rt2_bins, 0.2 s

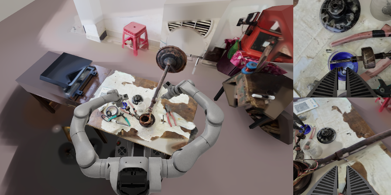R 637 -207 200, 33 33 -88, 71 -71 0, 21. L 648 175 25, 28 -7 -96, -89 -38 -23, 20. Camera -118 -42 1335, 55 -2 -84, 0 -100 2

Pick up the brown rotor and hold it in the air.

0 128 128 128 128 128 128 208 126 128 133 136 131 104 210
